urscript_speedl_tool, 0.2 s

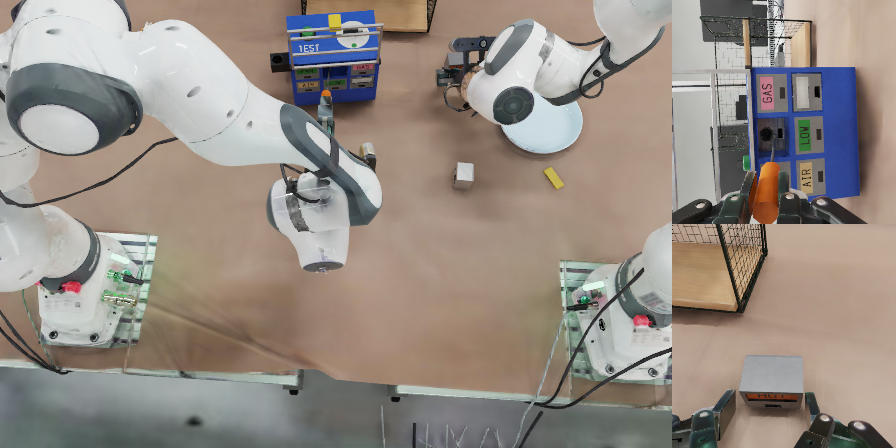R 281 1039 742, -4 70 72, 100 -1 7, 59. L -22 921 575, 0 14 99, -1 99 -14, 17. Camera 1061, 0 94 34, 100 0 0

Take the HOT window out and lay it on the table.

speedl(in_tool([0.016, 0.001, -0.046, 0.00, 0.00, -0.01]), a=5) # right
rq_move(15) # right
speedl(in_tool([-0.001, 0.001, -0.001, 0.01, -0.02, 0.00]), a=5) # left
rq_move(255) # left
